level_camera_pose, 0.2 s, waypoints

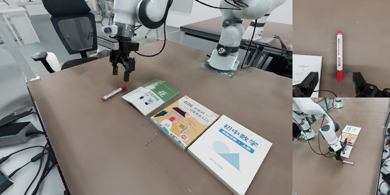R -126 352 571, -16 97 -19, -74 1 67, 64. Camera 431, 0 64 77, 100 0 0
R469588393484597481426501567064

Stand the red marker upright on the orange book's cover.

R466590391482597481428501569064
